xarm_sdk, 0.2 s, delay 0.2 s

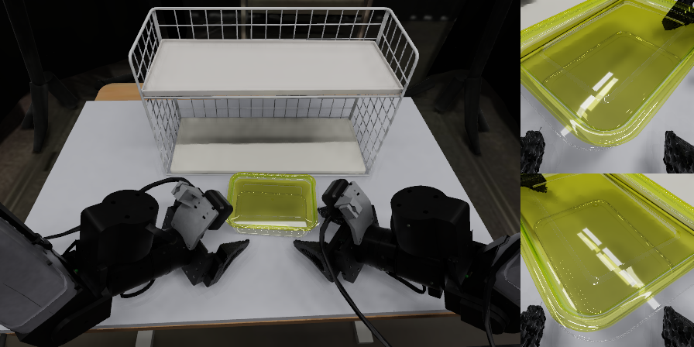R 215 -77 22, 55 67 -49, 77 -64 -1, 76. L 219 62 26, 53 -72 -45, -80 -59 0, 75. Camera -18 31 464, 62 -5 -78, -5 -100 2
right.set_servo_cartesian([215.3, -76.7, 22.2, -179.2, -60.4, 49.8])
right.set_gripper_position(683)
left.set_servo_cartesian([218.9, 62.3, 26.0, -179.5, -63.3, -54.0])
left.set_gripper_position(682)

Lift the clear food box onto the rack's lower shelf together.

right.set_servo_cartesian([227.4, -72.0, 20.2, -179.1, -59.6, 46.4])
right.set_gripper_position(729)
left.set_servo_cartesian([234.3, 53.4, 22.3, -180.7, -62.2, -59.7])
left.set_gripper_position(687)
